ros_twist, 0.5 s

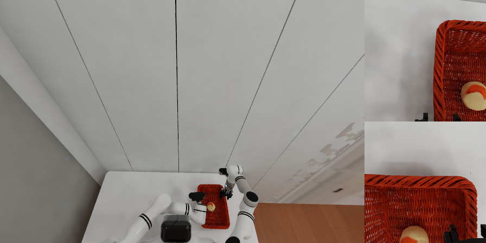R 350 -335 78, -17 5 -98, 0 -100 -5, 44. L 260 -152 79, 21 -8 -98, -1 -100 8, 45. Camera -59 -17 1320, 69 -1 -73, -1 -100 1

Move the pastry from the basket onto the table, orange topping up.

right_twist: {linear: {x: -0.005, y: 0.033, z: 0.090}, angular: {x: -0.04, y: -0.05, z: -0.24}}
right_gripper: {position: 0.062}
left_twist: {linear: {x: 0.028, y: 0.080, z: 0.103}, angular: {x: 0.00, y: -0.01, z: -0.12}}
left_gripper: {position: 0.045}
